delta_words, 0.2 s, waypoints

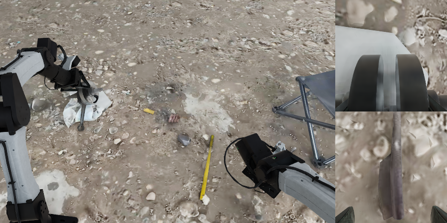R 304 723 305, 37 87 33, 68 -1 -73, 63. L -341 703 675, 42 85 32, 91 -41 -11, 49. Camera 787, 0 79 62, 100 0 0

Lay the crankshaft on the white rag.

R up 1 tipaway 0 close 1 L left 2 down 10 near 5 tipnear 2 tipleft 1 close 43
